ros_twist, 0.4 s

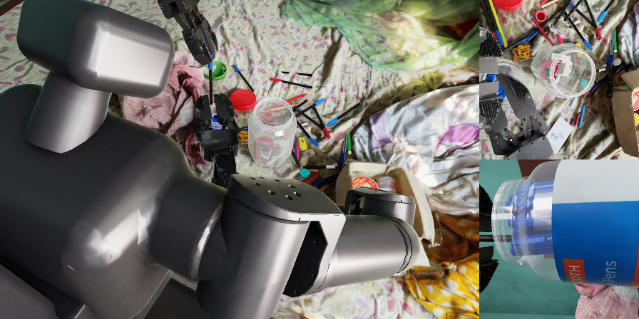R 426 80 200, 80 60 8, -60 80 5, 15. L 447 90 315, 1 -43 -90, -97 -21 9, 8. Camera -140 -285 860, 53 27 -80, 45 -89 0

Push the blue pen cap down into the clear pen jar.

right_twist: {linear: {x: -0.062, y: -0.054, z: 0.006}, angular: {x: -0.01, y: 0.00, z: 0.00}}
right_gripper: {position: 0.050}
left_twist: {linear: {x: -0.008, y: -0.011, z: -0.063}, angular: {x: 0.04, y: -0.02, z: 0.00}}
left_gripper: {position: 0.000}
